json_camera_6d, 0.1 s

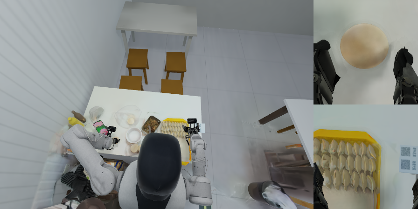R 280 171 1208, -2 -46 89, 100 -3 0, 120. L -388 324 1323, 5 13 99, 99 16 -7, 74. Camera 1364, 2 -46 -89
{"right": {"position": [0.280, 0.171, 1.208], "rotation": [-0.026, -0.889, -0.456, 1.000, -0.031, 0.003], "gripper": 0.120}, "left": {"position": [-0.388, 0.324, 1.323], "rotation": [0.165, -0.979, 0.124, 0.985, 0.157, -0.067], "gripper": 0.074}}

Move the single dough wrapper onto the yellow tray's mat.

{"right": {"position": [0.280, 0.171, 1.208], "rotation": [-0.026, -0.889, -0.456, 1.000, -0.031, 0.003], "gripper": 0.120}, "left": {"position": [-0.387, 0.328, 1.330], "rotation": [0.169, -0.978, 0.121, 0.984, 0.162, -0.069], "gripper": 0.074}}
